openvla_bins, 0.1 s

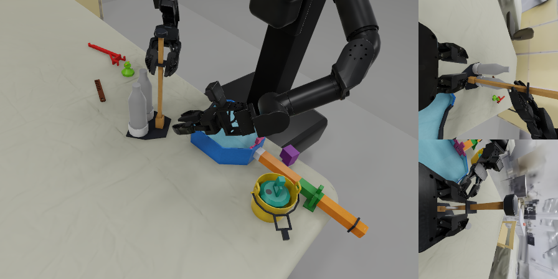R -165 -224 1023, -15 96 -25, -99 -16 -1, 33. L -104 -57 1054, -85 2 52, 39 -63 67, 29. Camera 865, 13 -68 -72

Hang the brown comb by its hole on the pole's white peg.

130 121 130 128 128 128 103 128 128 128 128 128 128 90
